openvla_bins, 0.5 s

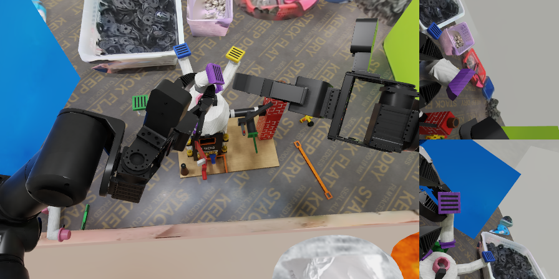R 59 -99 549, -85 -28 44, 48 -6 88, 53. L -17 -104 603, 41 -66 63, 85 52 -1, 26. Camera 873, 0 -42 -91

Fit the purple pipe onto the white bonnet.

128 128 128 128 128 128 145 130 131 132 125 128 130 0
